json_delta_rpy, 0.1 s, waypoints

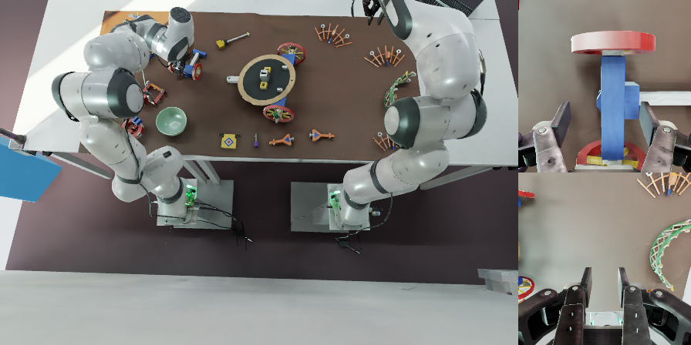R 544 -370 375, -2 -4 -100, 1 -100 4, 30. L 555 384 65, 8 23 -97, 94 -34 0, 70. Camera -219 11 1142, 25 1 -97, 3 -100 0

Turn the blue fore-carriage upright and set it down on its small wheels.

{"right": {"position": {"x": 1.0, "y": 0.1, "z": 0.0}, "rotation": {"roll": -0.1, "pitch": 0.1, "yaw": 0.4}, "grip": 0.33}, "left": {"position": {"x": 6.3, "y": -1.7, "z": -6.7}, "rotation": {"roll": 0.2, "pitch": -0.2, "yaw": 0.2}, "grip": 0.80}}
